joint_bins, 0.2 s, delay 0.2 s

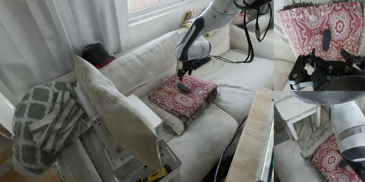R joints -16 59 -11 -99 19 158 -25, 548 -290 241, 0 -2 -100, 25 97 -2, 88. Camera 253 535 925, 49 -52 -69, -77 -64 -6

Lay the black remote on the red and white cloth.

128 128 128 128 128 128 128 255
